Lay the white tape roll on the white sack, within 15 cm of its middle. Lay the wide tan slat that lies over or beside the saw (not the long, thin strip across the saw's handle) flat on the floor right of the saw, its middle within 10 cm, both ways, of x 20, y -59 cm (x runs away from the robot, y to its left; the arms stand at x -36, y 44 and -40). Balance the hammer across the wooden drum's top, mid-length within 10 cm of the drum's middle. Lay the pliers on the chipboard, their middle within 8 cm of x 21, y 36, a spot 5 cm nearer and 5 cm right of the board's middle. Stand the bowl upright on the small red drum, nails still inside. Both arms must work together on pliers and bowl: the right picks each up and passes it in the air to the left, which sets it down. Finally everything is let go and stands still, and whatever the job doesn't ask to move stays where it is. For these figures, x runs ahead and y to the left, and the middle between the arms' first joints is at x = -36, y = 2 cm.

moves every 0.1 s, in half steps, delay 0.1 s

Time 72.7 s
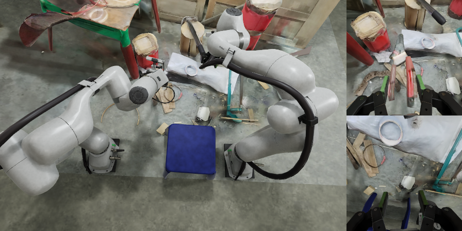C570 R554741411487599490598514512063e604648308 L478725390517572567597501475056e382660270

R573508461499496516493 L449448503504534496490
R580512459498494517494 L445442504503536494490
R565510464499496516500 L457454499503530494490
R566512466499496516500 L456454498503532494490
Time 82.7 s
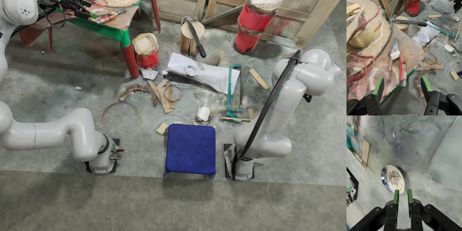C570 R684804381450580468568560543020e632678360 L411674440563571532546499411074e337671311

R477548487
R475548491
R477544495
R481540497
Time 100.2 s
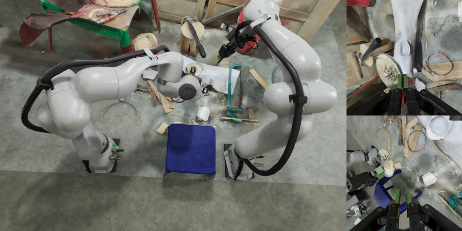C570 R561727413440571464562570535017e605650322 L526740398513574566479567429006e413650319

R584484509503492497530 L446508554501472496494
R575486509503492497534 L439510561503470497494
R560488508503490497525 L437512564503468497494
R549492509504490496516 L434514567503468497494
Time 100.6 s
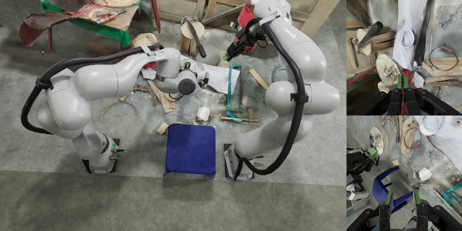C570 R572724413440571464562570535052e607650322 L516740407503574567490567427006e412650320

R532496510504490496508 L457512547503478497495
R522498509503490497500 L457514550503476497494
R513500506503490497500 L454516553504474498494
R512500508503492497500 L447516565503470500494
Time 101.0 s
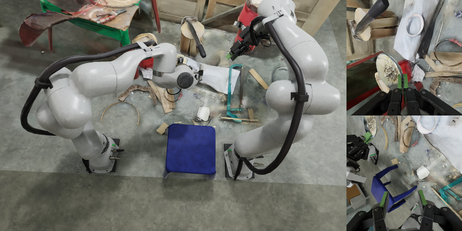C570 R575724414440572464562570536060e607650322 L507741414495574568501568426006e412650321

R512500508503492497500 L466514553503478500494
R510500507503492497500 L466512558504476498494
R509500505503494497500 L462514563504474498494
R507500504 L453514570504470498494
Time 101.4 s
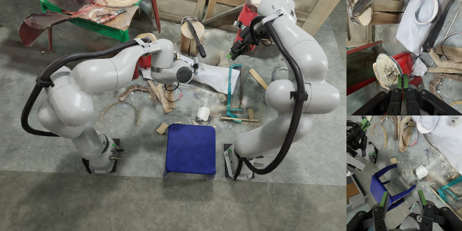C570 R576724414442573463562569538060e607650323 L499743422486573567510568428006e413650323

R503500503 L467512557504478498494
L468514560503476497494
L462514563504472498494
L453516570504468498494
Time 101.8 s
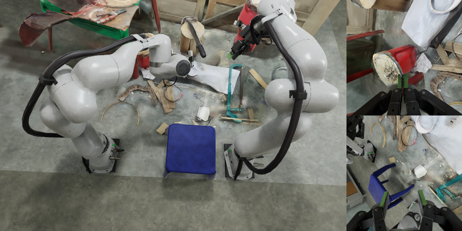C570 R576724415443573463562568539060e607650324 L491744430477572565520569430006e414651326

L469514555501476499494
L469516558501476499494
L463516561501472499494
L454516569501468499494
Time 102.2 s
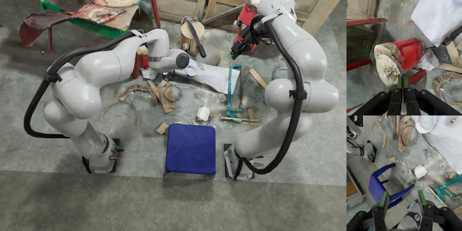C570 R576724415443573463562568539060e607650324 L483745438469572562529570434006e416653329

L469516555501476499494
L466518558503474497494
L463518561503472497494
L455518567503468497494
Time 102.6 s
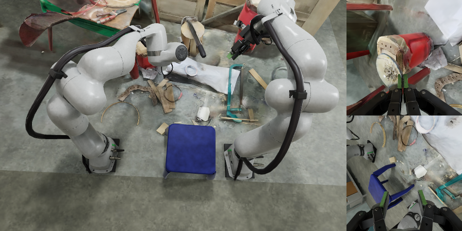C570 R576724415443573463562568539060e607650324 L476746445462571559536570439006e418654333

L467516557501476499494
L472516555501478499494
L478514548501480499494
L479512543501480499494
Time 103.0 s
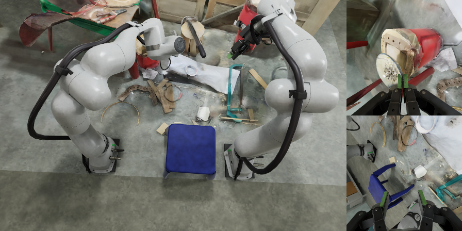C570 R576724415443573463562568539060e607650324 L468748453455571553545570444006e421656337

L481512542503482500494
L485512538503484500494
L493510531503488500494
L497510527501490499494
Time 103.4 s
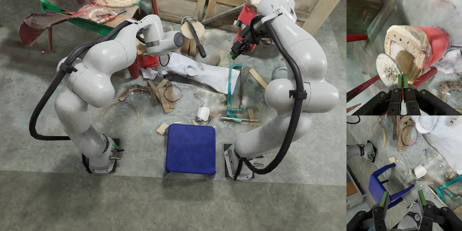C570 R576724415443573463562568539060e607650324 L464748457451571550549570448006e422658340

L497508524501490499494
L494508524501490499495
L494508524501490499495
L494510524501490499494
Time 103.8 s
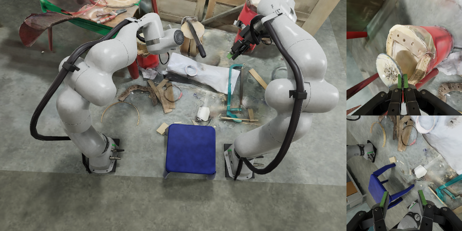C570 R576724415443573463562568539060e607650324 L462748459449571548551570450006e423659342

L498510520503492500495
L501508517
L505508513
L506506511
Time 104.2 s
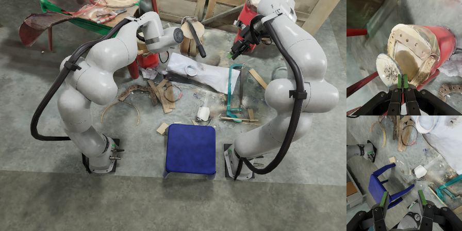C570 R576724415443573463562568539060e607650324 L461749461448571547552570451006e424660343

L506506511
L506506511
L505506510
L505504507
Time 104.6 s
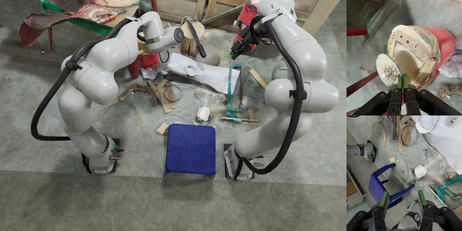C570 R576724414443573463562568539060e607650324 L462749461448571547552570452006e424660343

L503502503
hold
hold
L500498497
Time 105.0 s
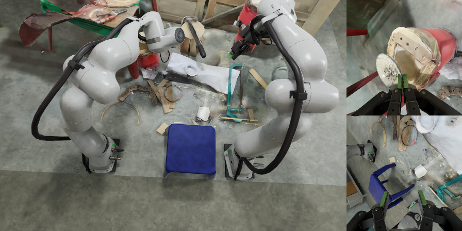C570 R576724414442573463562568539060e607650323 L462750462448571548552571453006e425661344

hold
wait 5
L500512497
L500526497
L500538497
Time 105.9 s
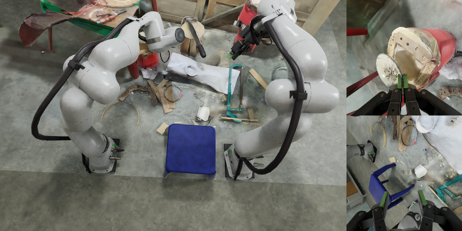C570 R576724414442573463562568539060e607650323 L462750462447571547553571453006e426661344

L500548497
L500546497
L503540500
L503528503
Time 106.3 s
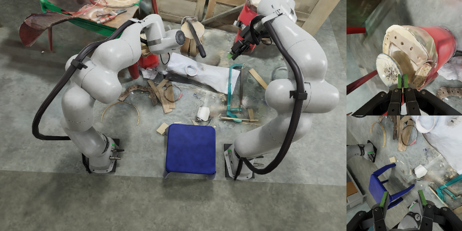C570 R576724414442573463562568539060e607650323 L462755461446571546553571453006e427662345

L504518504
L503512506501506496494
L503508506501506496495
L502508504503506497495
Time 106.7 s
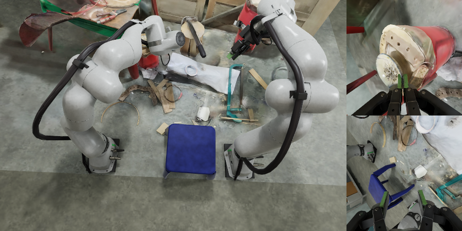C570 R576724414443573463562568539060e607650323 L462757461446571546553571453006e427663346

L500508503
L497504500500502500514
L497500500500502500513
L499496501501502501512
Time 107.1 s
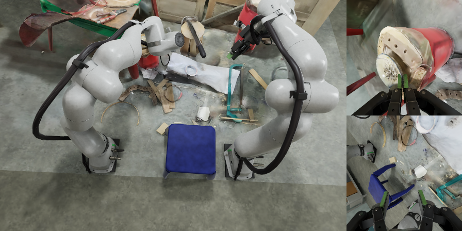C570 R576724414443573463562568539060e607650323 L462758462448571547553570452014e427663346

L499496501
hold
L498498496
L498498496
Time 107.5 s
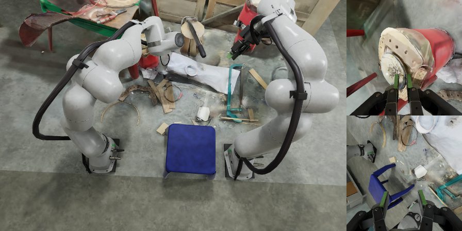C570 R576724414443573463562568539060e607650323 L462758462448571548552571452018e427663346

hold
hold
hold
hold
hold
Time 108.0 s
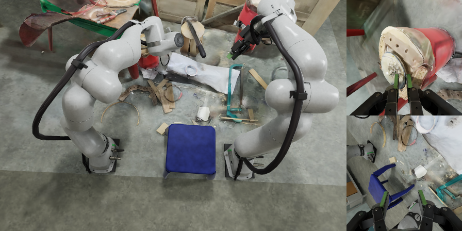C570 R576724414443573463562568539060e607650323 L462757462448571548552571452018e427662345

L510490492
L519478485
L531460472
L539446463
L547430448499496501521
L555418439497496500521
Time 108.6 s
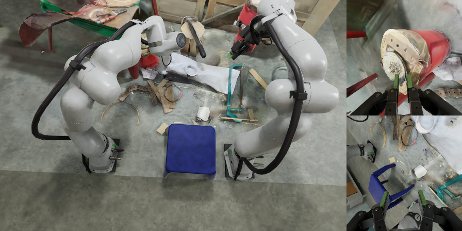C570 R576724414443573463562568539060e607650323 L466752459449571549552571452019e426661343

L551428446496494502535
L542442457494494500526
L524468473493494502517
L512490487493494502509
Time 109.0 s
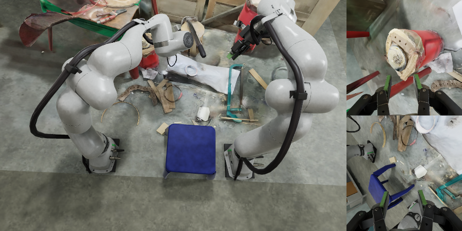C570 R576724414443573463562568539060e607650323 L474741451450570551552571453055e425658338

L504500493492496503500
L503504494492496503500
L504504496493496502500
L504504496493496502500
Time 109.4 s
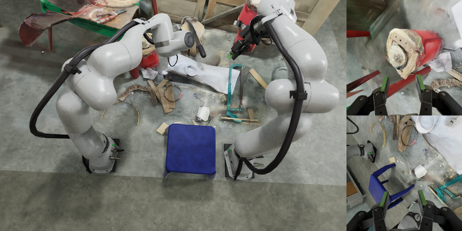C570 R576724414443573463562568539060e607650323 L474740451449570550553571454055e425658338

L506502497493496502500
L507502501494498503500
L509502502
L507504504
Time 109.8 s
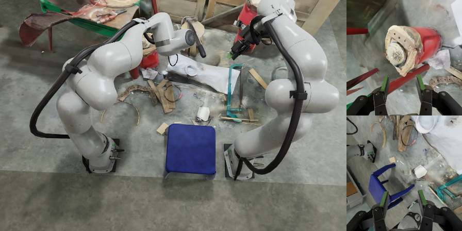C570 R576724414443573463562568539060e607650323 L474740450448571547553570453055e426659339

L504504504
hold
hold
hold
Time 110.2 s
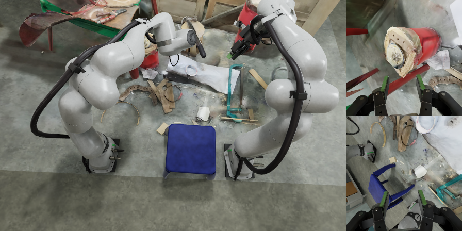C570 R576724414443573463562568539060e607650323 L475741451447571547552571452055e427660339

L496496499
L497498497
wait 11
L497502497
hold
hold
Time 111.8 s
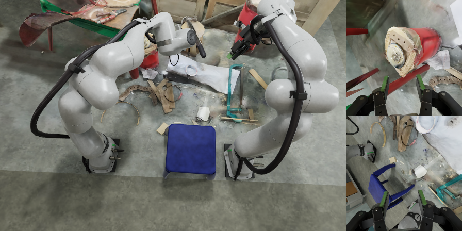C570 R576724414443573463562568539060e607650323 L475741450447571547552571452055e427659339

hold
hold
hold
hold
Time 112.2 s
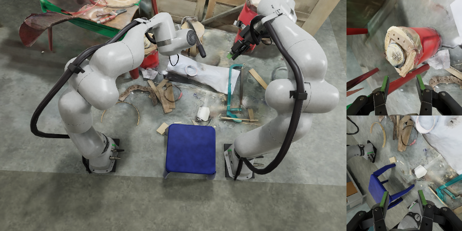C570 R576724414443573463562568539060e607650323 L474741450447571547552571452055e427659339

done
